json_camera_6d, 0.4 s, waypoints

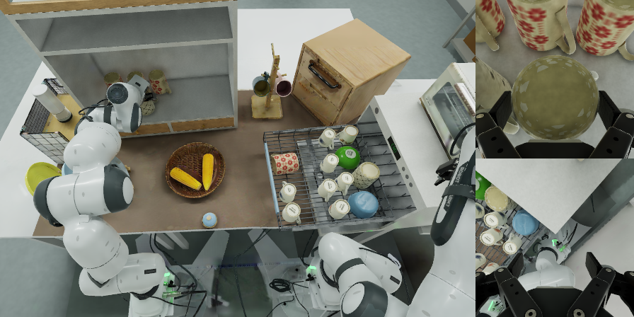R 591 98 700, 0 49 87, 72 61 -34, 88. L -451 -277 1196, -13 -16 98, 98 -18 10, 88. Camera 1090, 0 -49 -87
{"right": {"position": [0.591, 0.098, 0.700], "rotation": [0.697, -0.625, 0.350, 0.717, 0.606, -0.344], "gripper": 0.088}, "left": {"position": [-0.451, -0.277, 1.196], "rotation": [-0.163, -0.969, -0.184, 0.978, -0.183, 0.102], "gripper": 0.088}}

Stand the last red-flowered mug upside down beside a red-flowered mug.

{"right": {"position": [0.591, 0.098, 0.700], "rotation": [0.697, -0.625, 0.350, 0.717, 0.606, -0.345], "gripper": 0.088}, "left": {"position": [-0.419, -0.208, 1.126], "rotation": [-0.156, -0.969, -0.190, 0.979, -0.177, 0.102], "gripper": 0.088}}
